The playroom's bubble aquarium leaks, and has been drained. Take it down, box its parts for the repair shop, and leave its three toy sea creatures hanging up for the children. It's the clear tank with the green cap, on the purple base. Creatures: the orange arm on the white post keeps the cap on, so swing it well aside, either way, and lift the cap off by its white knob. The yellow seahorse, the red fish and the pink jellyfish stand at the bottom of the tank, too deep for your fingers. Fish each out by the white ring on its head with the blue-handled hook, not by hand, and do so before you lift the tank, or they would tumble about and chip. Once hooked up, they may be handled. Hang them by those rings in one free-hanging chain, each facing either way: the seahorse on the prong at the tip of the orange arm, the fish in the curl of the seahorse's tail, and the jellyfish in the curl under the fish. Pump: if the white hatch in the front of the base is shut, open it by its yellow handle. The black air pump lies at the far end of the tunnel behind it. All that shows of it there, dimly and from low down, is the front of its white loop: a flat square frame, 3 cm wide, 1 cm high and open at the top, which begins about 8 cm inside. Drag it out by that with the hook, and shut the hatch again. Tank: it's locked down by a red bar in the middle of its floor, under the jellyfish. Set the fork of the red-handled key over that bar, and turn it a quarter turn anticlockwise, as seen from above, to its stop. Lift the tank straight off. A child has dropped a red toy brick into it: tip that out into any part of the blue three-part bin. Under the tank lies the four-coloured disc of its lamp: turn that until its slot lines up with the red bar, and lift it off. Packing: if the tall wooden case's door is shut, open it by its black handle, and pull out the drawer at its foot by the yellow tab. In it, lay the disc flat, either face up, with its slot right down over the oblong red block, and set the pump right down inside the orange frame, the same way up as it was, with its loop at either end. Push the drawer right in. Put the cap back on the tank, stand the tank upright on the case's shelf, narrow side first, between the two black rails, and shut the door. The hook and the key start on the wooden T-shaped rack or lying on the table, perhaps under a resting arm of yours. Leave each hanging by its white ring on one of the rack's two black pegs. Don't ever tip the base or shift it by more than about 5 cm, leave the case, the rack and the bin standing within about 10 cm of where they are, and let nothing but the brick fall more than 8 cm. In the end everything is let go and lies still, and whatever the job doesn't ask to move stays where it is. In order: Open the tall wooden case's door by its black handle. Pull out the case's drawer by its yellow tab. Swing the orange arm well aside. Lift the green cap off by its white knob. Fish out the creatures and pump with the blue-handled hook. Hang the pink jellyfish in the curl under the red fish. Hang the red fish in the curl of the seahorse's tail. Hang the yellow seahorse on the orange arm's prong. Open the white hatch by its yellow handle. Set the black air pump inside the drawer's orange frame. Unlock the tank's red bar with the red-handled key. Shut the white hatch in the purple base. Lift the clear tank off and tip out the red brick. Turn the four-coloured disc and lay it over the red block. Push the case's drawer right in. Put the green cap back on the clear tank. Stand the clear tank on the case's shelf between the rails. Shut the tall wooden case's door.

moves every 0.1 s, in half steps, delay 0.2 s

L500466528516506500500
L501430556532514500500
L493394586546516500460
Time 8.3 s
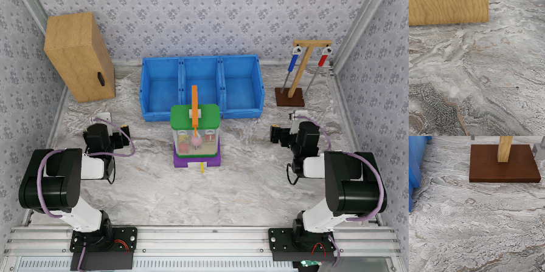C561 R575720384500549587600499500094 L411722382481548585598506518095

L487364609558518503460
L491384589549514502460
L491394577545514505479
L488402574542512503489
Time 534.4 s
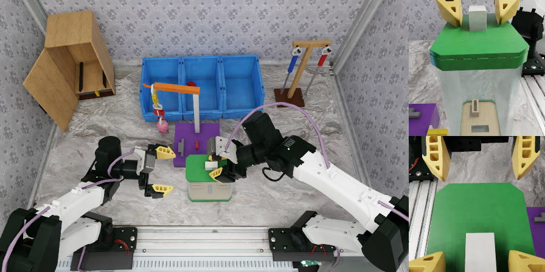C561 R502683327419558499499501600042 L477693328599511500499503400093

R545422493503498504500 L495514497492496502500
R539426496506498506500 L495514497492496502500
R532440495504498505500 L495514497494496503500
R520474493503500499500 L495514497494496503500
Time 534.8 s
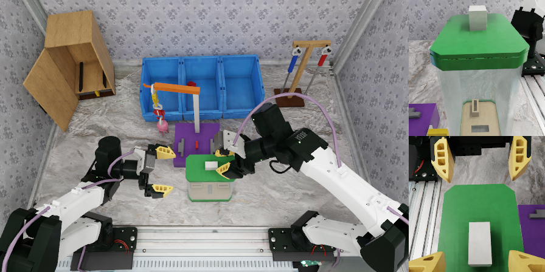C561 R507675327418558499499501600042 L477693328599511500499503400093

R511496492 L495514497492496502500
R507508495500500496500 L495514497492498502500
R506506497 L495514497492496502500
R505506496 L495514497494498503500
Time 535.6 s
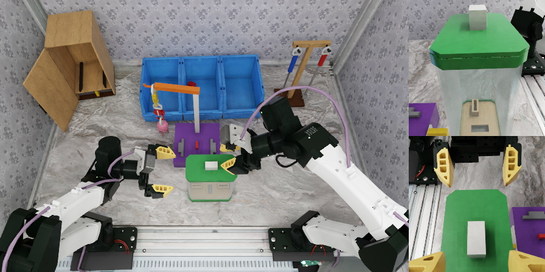C561 R509670328418557499500500600042 L477694328599512500499503400093

R505506498 L495514497495498502500
R505506498 L495514497495496502500
R505506498 L495514497495496502500
R505506498 L495514497495498502500
R505506498 L495514497495498502500
R505506498 L495514497495496502500
R505506498 L495514497492496502500
R527510508499514497540 L513518505498490499500
R547514519497528498540 L532522516505486496500
R569512532496542500532 L546534512502488497500
R581508539497548501513 L551532508499490497500
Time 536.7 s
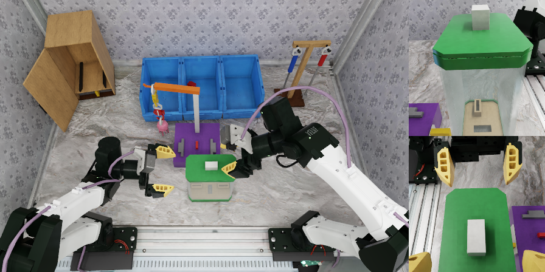C561 R511671328418558501502500600071 L478694328599511501501504400093

R557506530497536501507 L530514508502490497500
R556506527495536502500 L526504508506490494500
R561508530494538503500 L524510507503490495500
R579506542495548504500 L532522500498494499500
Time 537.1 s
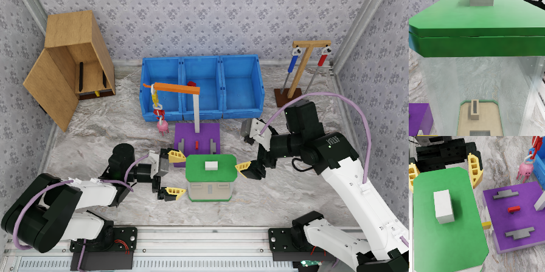C561 R522670334420556520523498597093 L485700329599511502502503400093

R582502542497550505500 L534522501497494498500
R578498541498546508500 L533520502498494499500
R577498543498546508500 L532520504497496498500
R553500532499534506500 L524506507
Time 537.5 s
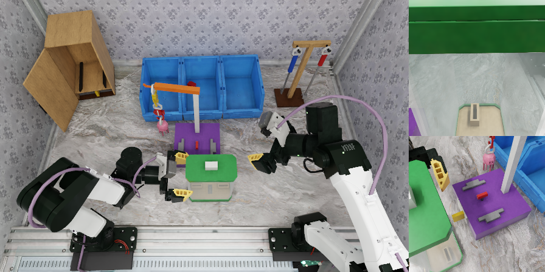C561 R535669341427554541548498588093 L491705327599513501501501400093

R550498533501532507500 L513494510502496497500
R555494538505534507500 L503488506505498496500
R555492540506534506500 L500492504
R553490537507532504500 L501492503
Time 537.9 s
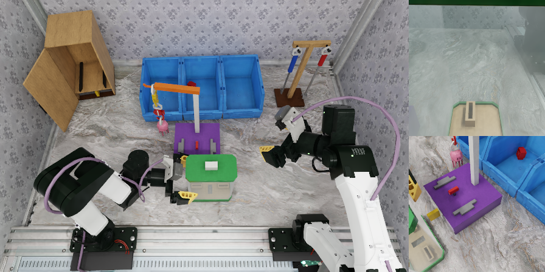C561 R544670346434554552562500579093 L493708327599513500500499400093

R546492533507528504500 L501492503
R549494532508528502500 L500492504
R543496529506526501500 L501492503
R530494524506520501500 L501492503
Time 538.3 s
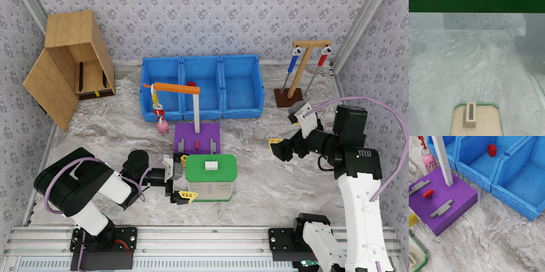C561 R552669350443552563574501567093 L494707327599513500500499400093

R527494522506518501500 L501494503
R526496519506516501500 L501494503
R528496520506516501500 L500492504
R526496519506514501500 L500494504
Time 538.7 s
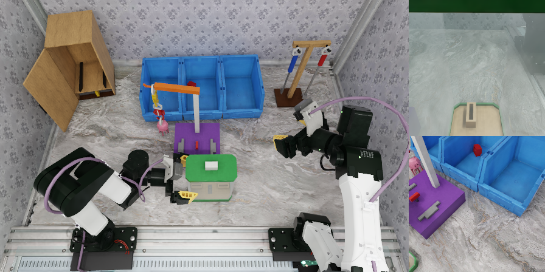C561 R556669352447552566578501562093 L494707327599513500500500400093

R513492514506508501500 L501494503
R504490509506502501500 L501494503
R501490507 L501494503
R501490507 L501494503
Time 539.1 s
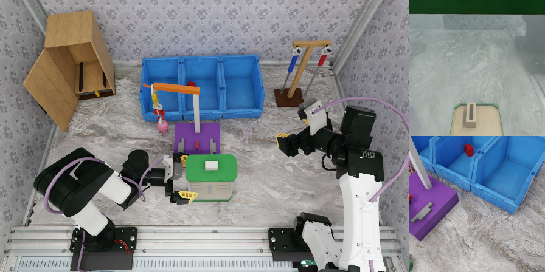C561 R558669353449552569581501559093 L494707327599513500500500400093

R501490507 L501494503
R501490507 L501494503
R501490507 L501494503
R501490507 L501494503
R499492506 L499496502
R500494504
R499496502
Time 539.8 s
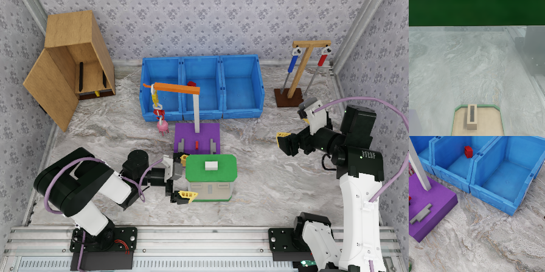C561 R558669353449551569581500559093 L494707327599512500500501400093

hold
hold
hold
L499500502497498501460
L499500502497498501460
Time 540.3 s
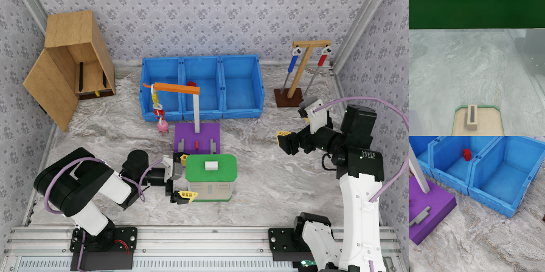C561 R558668354449550570581500559093 L494707327599512500500501400093

L499500502499500502460
L499500502500500500460
L499500502500500500460
hold
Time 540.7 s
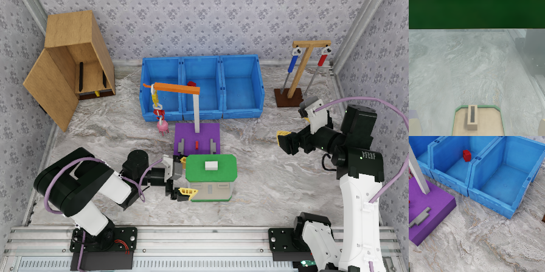C561 R558668354449550570581499559093 L494706328599512501501501400076

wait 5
L503478502497502501490
L505458503
L505424503504502497490
L507394504515504490490
L508380507519504486490
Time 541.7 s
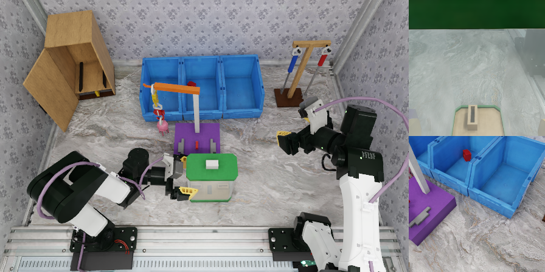C561 R558668354449550570581500559093 L494705327599515500501497400076

L506378506519504486490
L496390503515502490490
L485396503513498493490
L470402504515496494490
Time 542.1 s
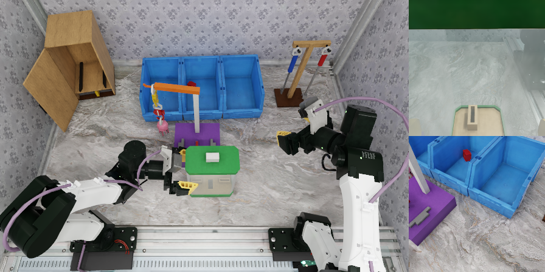C561 R558668354449550570581500559093 L494693328599513501501500400076

L460404503517496494490
L443416503519492495490
L430428502520490497490
L449440497519496495490
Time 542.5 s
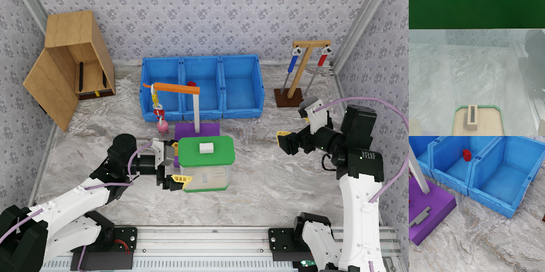C561 R558668354449550570581500559093 L487683330599514508509499400076

L447444496520494497490
L442446497520492497490
L454444492523498497490
L448436498527494497490
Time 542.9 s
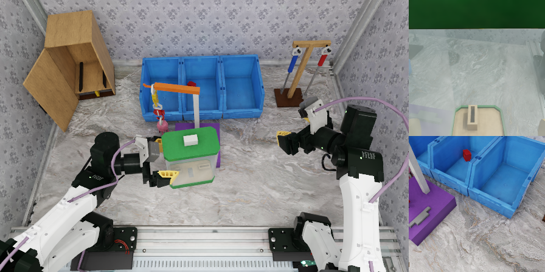C561 R558668354449550570581500559093 L478682332597517519519497402076

L444438498526494499490
L457442492524500498490
L450440495526496499490
L447442496525496500490
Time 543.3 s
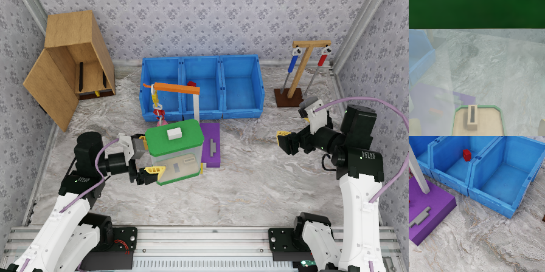C561 R558668354449550570581500559093 L467680336593519532533499406076

L436440500524492502490
L430438511524486502490
L455444498522496501490
L462450499522498498490
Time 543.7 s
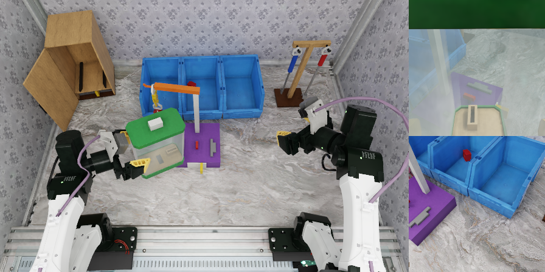C561 R558668354449550570581500559093 L455678340586521547548502412076

L458452506520496497490
L459448507518496496490
L452440516525490500490
L453438519529490502490
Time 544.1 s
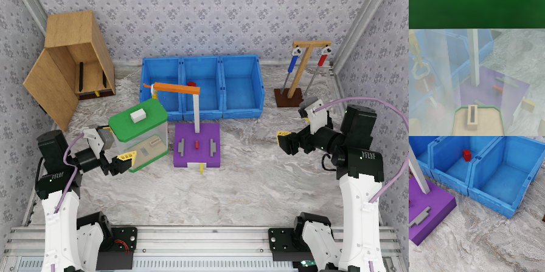C561 R558668354449550570581500559093 L444676344578522559560504420076

L459438516529492505490
L452442524528486507490
L446446531527480508490
L455450527526482508490
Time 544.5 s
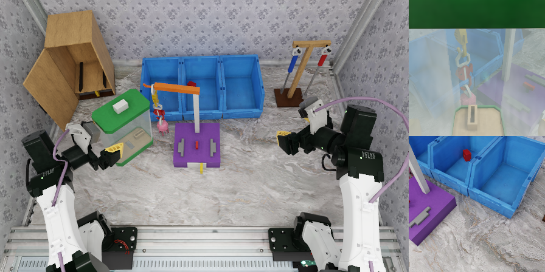C561 R558668354449550570581500559093 L434675349567522570571505430076

L446458534524476507490
L438470536523470504490
L451476530520478505490
L450470532522474506490
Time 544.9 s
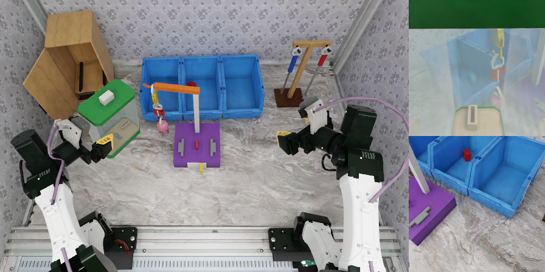C561 R558668354449550570581500559093 L425673354556520581581509442076

L452456533529472509490
L447450537535468508490
L445448540536464509490
L449440542541464509490
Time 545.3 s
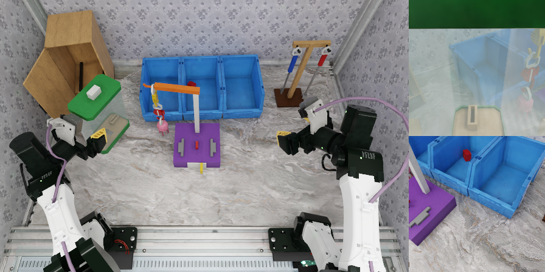C561 R558668354449550570581500559093 L417675358542518589589508456076

L452432544545462509490
L458426543550462510490
L457418540552460509490
L452412537555458508490
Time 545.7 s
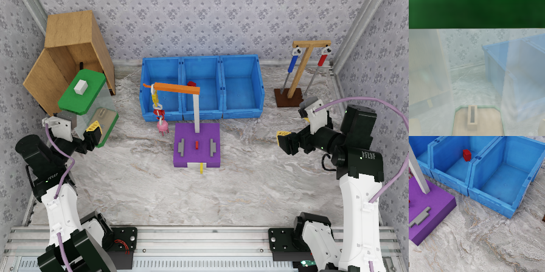C561 R558668354449550570581500559093 L409677364525513596596507474076

L450404536560454508490
L449400533562454507490
L451396530563452506490
L453392531564456504490
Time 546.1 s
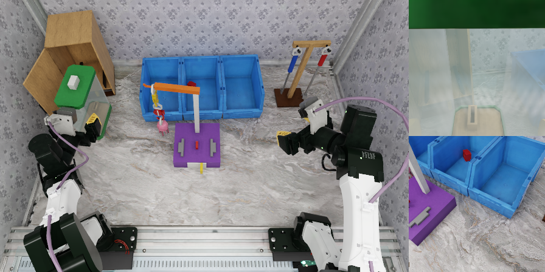C561 R558668354449550570581500559093 L404681372508508599600504492076

L459388532566460505490
L466384545565468507490
L469378559564474508490
L476358542564482513490
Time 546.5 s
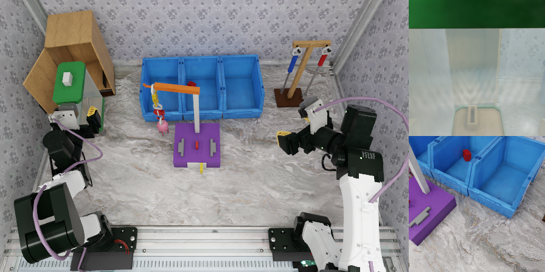C561 R558668354449550570581500559093 L399686379490505599599500510076

L482336520567488515490
L489328499568492518490
L496336495564494517490
L497348496557496516490
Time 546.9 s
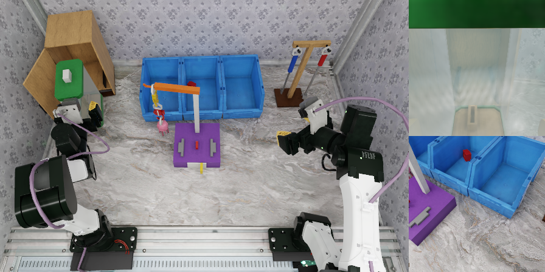C561 R558668354449550570581500559093 L396689386483504598598499518076

L494366519554496514490
L492378543552496513490
L489392560550496512490
L491402561548496513490
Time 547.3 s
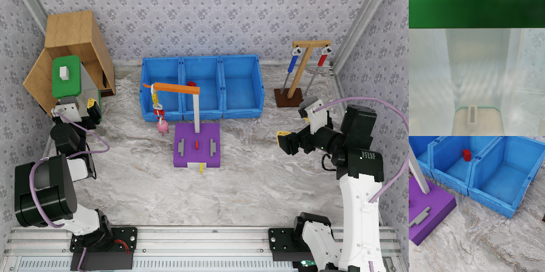C561 R558668354449550570581500559093 L395687388482500598598499518076

L492418546542496512490
L493430537534496510490
L494442531529496509490
L495430525532498509490
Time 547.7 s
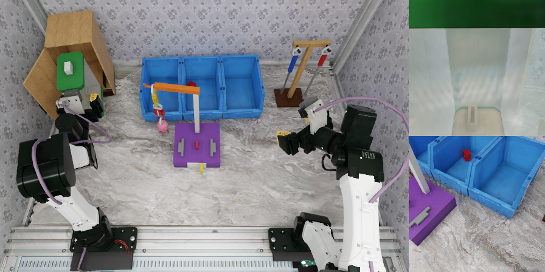C561 R558668354449550570581500559093 L393694397481504598598499519076

L496450528521498507490
L496480528507498504490
L495498529499498502490
L492508551489498499490
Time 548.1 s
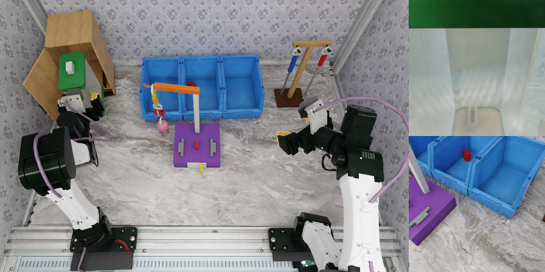C561 R558668354449550570581500559093 L392696400481505598598499519076

L489518569480498498490
L488516578481498496490
L488518574483496497490
L490520568488496498490
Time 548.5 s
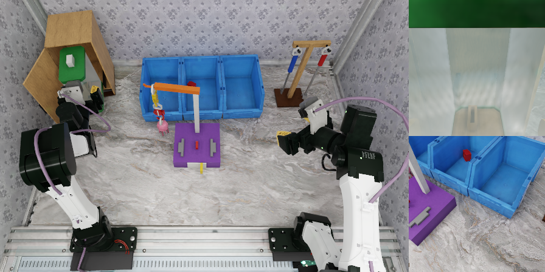C561 R558668354449550570581500559093 L391695408482508598598499518076

L488522567489496499490
L488522567490496497490
L490522568490496497490
L493520562492496498490
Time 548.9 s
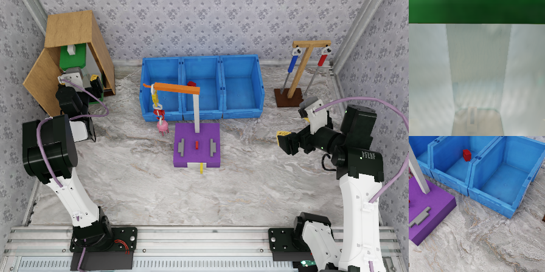C561 R558668354449550570581500559093 L389694419482510598598500518076

L494520556492498498490
L495520545492498498490
L498520531492498498490
L501518526494498499490
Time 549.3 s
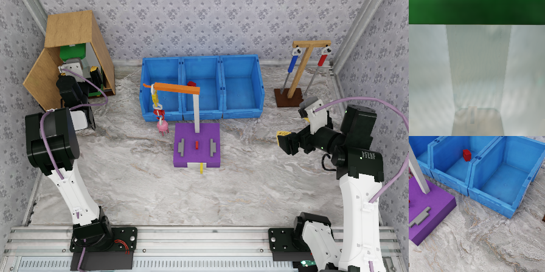C561 R558668354449550570581500559093 L387694429481511598598500519076

L501516526
L500516528498498499490
L501514526
L502512524
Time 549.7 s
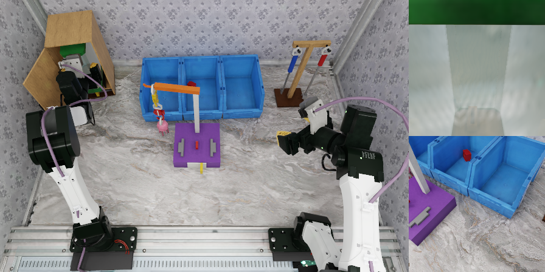C561 R558668354449550570581500559093 L386694432481512597598500519076

L502510522
L501508514500500500490
L502506508
L503506506
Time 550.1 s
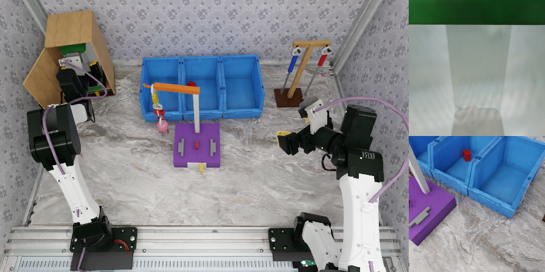C561 R558668354449550570581500559093 L386694434481512597598500519076

L502506505
L502506505
L502506505
L502506505
L502506505
L502506505
L502506505
L502506505
L503506504
L503504502
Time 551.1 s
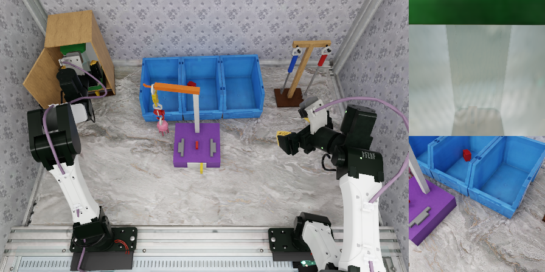C561 R558668354449550570581500559093 L385694435481512598598500519076

L504504500
L504504500
L503504502
L502504501
L502504501
L504504500
L504504500
L503504499
L503502502502502501514
L503498502503502502509
L507492479505502503508
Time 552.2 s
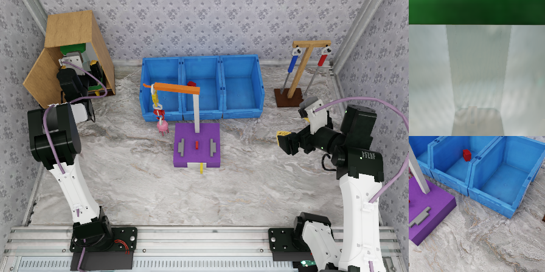C561 R558668354449550570581500559093 L385694435481512598598500519076

L512488454
L514488434
L516476422
L515448424510502503500
